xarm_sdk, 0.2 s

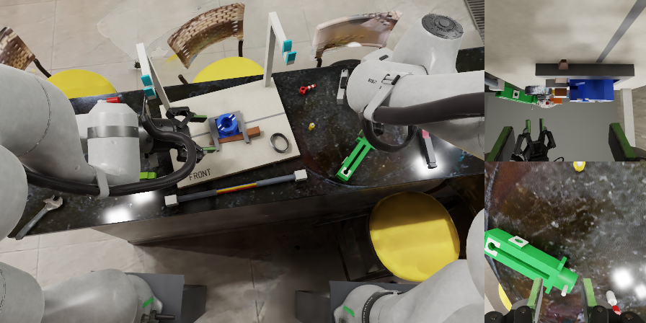R 459 -289 113, -7 5 -100, 98 -18 -8, 37. L 431 113 89, 25 -81 -53, 95 32 -4, 85. Camera 75 5 917, 32 2 -95, 4 -100 -1
right.set_servo_cartesian([458.8, -289.2, 113.4, -175.6, -2.0, 79.2])
right.set_gripper_position(370)
left.set_servo_cartesian([431.0, 112.8, 89.1, -175.7, 58.2, 112.2])
left.set_gripper_position(843)

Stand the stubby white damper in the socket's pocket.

right.set_servo_cartesian([485.7, -328.2, 121.6, -176.9, 0.3, 84.7])
right.set_gripper_position(372)
left.set_gripper_position(844)
